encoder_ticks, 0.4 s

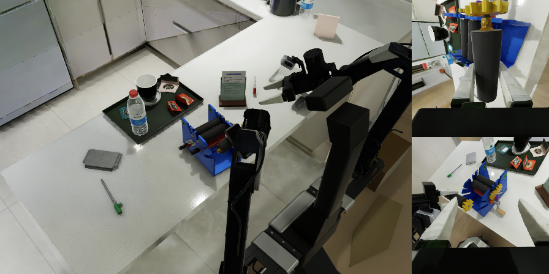R joints 20 82 -35 -23 19 6, 324 -148 271, 68 61 -41, 55 -79 -27, 98. L joints -57 111 -65 2 28 47, 311 18 182, 68 -22 -70, -73 -6 -68, 36. Camera -235 649 1148, 48 -45 -75, -69 -73 0
2280,2986,1645,1786,2267,2120,98,1402,3314,1314,2073,2369,2586,36

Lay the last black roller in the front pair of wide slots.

2280,2986,1645,1786,2267,2120,99,1400,3342,1404,1928,2367,2656,22
